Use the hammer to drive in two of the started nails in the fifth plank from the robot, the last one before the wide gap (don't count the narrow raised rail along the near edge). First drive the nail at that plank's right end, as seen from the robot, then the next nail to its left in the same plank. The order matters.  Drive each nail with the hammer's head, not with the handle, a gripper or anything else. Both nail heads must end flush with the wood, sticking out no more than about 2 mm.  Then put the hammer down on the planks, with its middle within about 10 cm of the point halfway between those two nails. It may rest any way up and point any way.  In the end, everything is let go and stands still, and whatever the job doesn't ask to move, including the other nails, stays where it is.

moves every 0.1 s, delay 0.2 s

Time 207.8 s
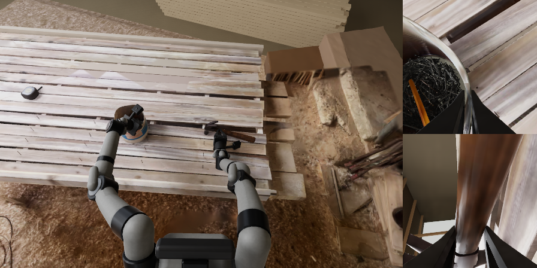C557 R529783439501519598500598481029e538708331 L424767431536581545578500438006e418706324

R497502499499499500473
R496502499
R498503499
R498491495
R499479491498498500490
R504469488
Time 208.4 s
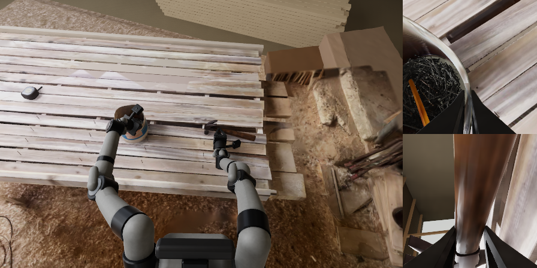C557 R528783438500519598499598481028e540704331 L424767431536581545578500438006e418706324

R513469487500499499490
R518479488
R515489490
R507497493
R502501497
